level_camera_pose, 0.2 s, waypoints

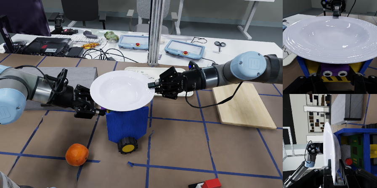R 54 405 504, -98 19 -10, 19 98 3, 21. L -123 471 471, 82 54 22, 26 0 -97, 60. Camera 642, 3 65 76, 100 -4 0
R513601376402519490519598503021 L469618368582554522526500403060

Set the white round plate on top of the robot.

R526598377402518490518598503022 L469618368582554522526500403020
